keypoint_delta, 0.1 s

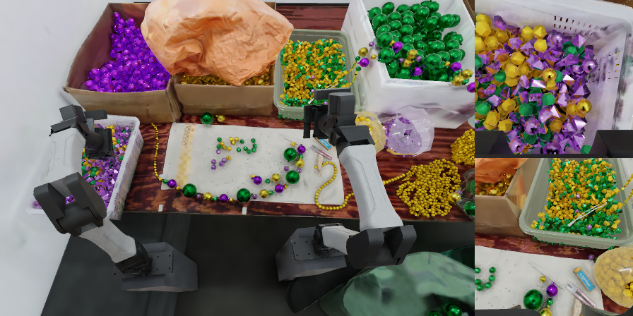R 246 725 481, -5 66 75, 100 -1 7, 73. L -479 840 441, -3 93 36, 100 -1 10, 30. Camera 958, -2 89 46, 100 2 0

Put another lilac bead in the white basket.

R500500500 L501489499495500501504500501
